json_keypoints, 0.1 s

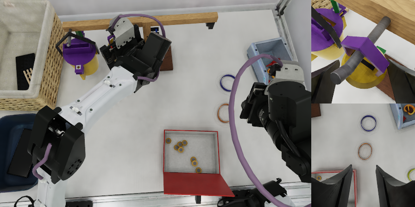R 249 -270 234, 76 -11 -65, -15 -99 -1, 37. L 486 99 164, 76 57 -31, 60 -80 0, 80. Camera 68 -4 811, 33 -1 -94, -7 -100 -1
{"right": {"points": [158.1, -256.2, 311.1, 253.2, -241.4, 234.0, 244.5, -297.6, 233.4]}, "left": {"points": [394.8, 30.5, 201.5, 516.2, 58.5, 164.2, 456.5, 138.9, 164.6]}}

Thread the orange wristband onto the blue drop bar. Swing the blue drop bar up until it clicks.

{"right": {"points": [158.3, -256.2, 311.3, 253.5, -240.9, 234.2, 244.6, -298.0, 233.6]}, "left": {"points": [362.8, 6.9, 213.7, 484.9, 34.0, 177.7, 425.8, 115.1, 178.4]}}
